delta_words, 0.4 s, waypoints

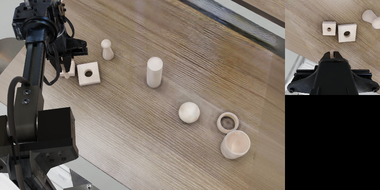R -148 658 290, 2 98 -19, 100 0 8, 7. Camera 748, 0 95 33, 100 0 0

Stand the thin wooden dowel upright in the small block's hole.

R left 6 down 11 away 22 tipnear 3 ccw 3 close 7
